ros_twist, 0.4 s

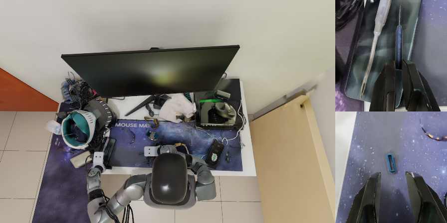R 141 133 59, -6 73 -68, 100 7 -1, 26. L 106 374 23, 62 -1 -79, -1 -100 0, 7. Camera 76 24 1013, 32 1 -95, 6 -100 1

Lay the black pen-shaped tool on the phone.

right_twist: {linear: {x: -0.004, y: 0.048, z: -0.078}, angular: {x: 0.00, y: 0.00, z: -0.04}}
right_gripper: {position: 0.026}
left_twist: {linear: {x: 0.000, y: 0.000, z: 0.000}, angular: {x: 0.00, y: 0.00, z: 0.00}}
left_gripper: {position: 0.000}
